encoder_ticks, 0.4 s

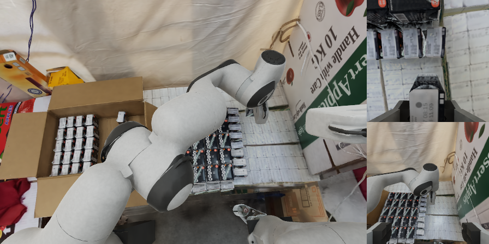R joints 2 -77 5 -149 2 105 50, 237 -271 560, 55 0 -83, 0 -100 0, 78. L joints -44 60 -12 -59 4 121 -91, 480 -316 118, -7 -11 -99, 99 -10 -5, 32. Camera 111 12 859, 40 -3 -91, -9 -100 0
2073,1170,2101,354,2074,3247,2613,78,1551,2731,1909,1379,2095,3419,1009,32

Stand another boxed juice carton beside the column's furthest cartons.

2073,1170,2101,354,2074,3247,2613,78,1538,2753,1939,1390,2114,3447,972,28
